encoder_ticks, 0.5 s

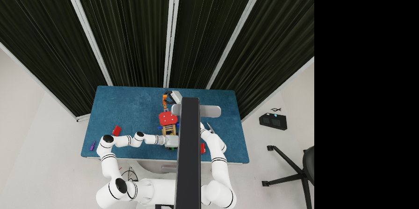R joints 71 -105 14 -35 -75 45 51, 602 18 225, 2 89 -46, 88 20 43, 15, tips -9 83 130, -8 122 137, -15 90 84, -33 89 79, -52 94 76. L joints -57 -100 -28 -75 -4 -17 122, 290 -55 54, -24 -6 -97, 21 -98 0, 19, tips -7 71 134, -5 115 141, 5 84 86, 23 85 82, 42 91 79. Camera -11 51 1268, 48 1 -88, 4 -100 1
2860,852,2208,1655,1195,2558,2627,15,-9,83,130,-8,122,137,-15,90,84,-33,89,79,-52,94,76,1400,910,1730,1192,2002,1858,3435,19,-7,71,134,-5,115,141,5,84,86,23,85,82,42,91,79

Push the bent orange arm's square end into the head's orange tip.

2842,863,2211,1613,1205,2572,2593,0,-9,83,130,-8,122,136,-15,90,84,-33,89,79,-52,94,76,1400,910,1730,1192,2002,1858,3435,0,-7,71,134,-5,114,140,6,84,87,23,85,82,42,91,79
